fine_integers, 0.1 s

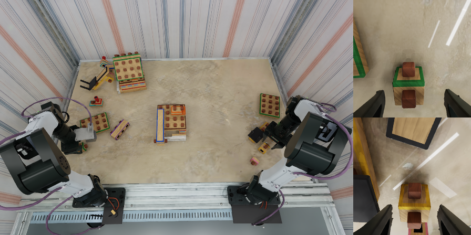R 203 -402 45, -16 18 -97, -74 -67 -1, 44. L 207 420 45, -1 -1 -100, -95 -32 1, 59. Camera -113 -6 845, 49 0 -87, -2 -100 -1
20261,-40205,4465,-27648,12205,3295,4406,20716,42006,4549,25388,-18267,-24,5887

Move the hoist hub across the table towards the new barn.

20430,-39936,3262,-27439,12260,3525,4366,21404,42748,3367,25601,-18411,-154,5947
